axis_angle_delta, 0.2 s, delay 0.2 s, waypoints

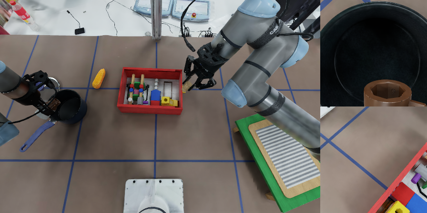R 476 -138 274, -18 39 -90, 79 61 11, 30. L 425 481 136, -6 6 -100, -67 -74 0, 54. Camera 188 -20 788, 36 -1 -93, 0 -100 1

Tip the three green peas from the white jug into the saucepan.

right position: 0.0 0.0 0.0; rotation: 0.84 0.38 -0.38 0.5; gripper: 0.0
left position: -1.0 1.2 -0.7; rotation: 0.57 0.65 0.51 1.7; gripper: 1.5
